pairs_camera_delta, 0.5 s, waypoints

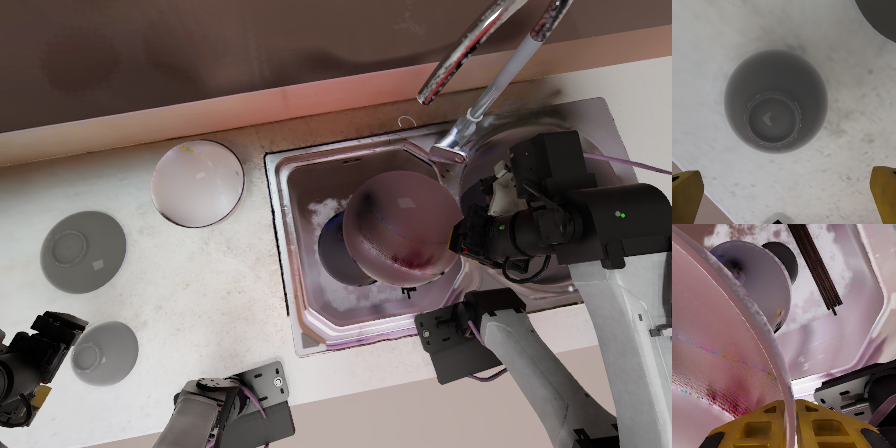R 193 33 537, -27 16 95, 91 35 20, 4. L -424 209 529, -15 17 97, 39 -90 22, 86. Camera 699, 0 -23 -97

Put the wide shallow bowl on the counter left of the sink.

R: position x=-123 y=+17 z=-10 rotation rx=+1.4 ry=-4.8 rz=+0.3 grip=-4 | L: position x=+0 y=+0 z=+0 rotation rx=+0.1 ry=+0.0 rz=+0.1 grip=-1
